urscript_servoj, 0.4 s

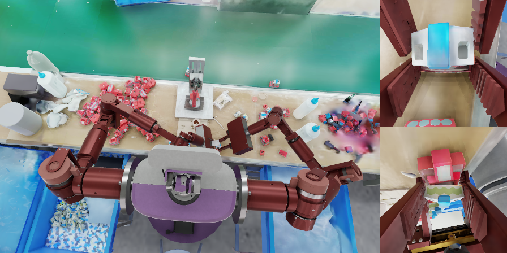R joints 131 -44 -132 -111 102 86 135, 248 -155 47, -25 66 -71, -97 -18 18, 36. L joints 23 91 11 -112 -46 65 -40, 239 -129 21, 8 -49 -87, -98 -17 1, 47. Camera -41 -13 1148, 32 1 -95, 8 -100 1
servoj([2.2854, -0.7684, -2.3021, -1.9314, 1.7789, 1.4983, 2.3560]) # right
rq_move(154) # right
servoj([0.3979, 1.5925, 0.1988, -1.9577, -0.8101, 1.1385, -0.7032]) # left
rq_move(125) # left

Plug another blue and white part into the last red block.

servoj([2.1783, -0.6833, -2.2741, -1.9731, 1.7857, 1.3468, 2.1720]) # right
rq_move(193) # right
servoj([0.3988, 1.5963, 0.1998, -1.9579, -0.8055, 1.1405, -0.7074]) # left
rq_move(161) # left
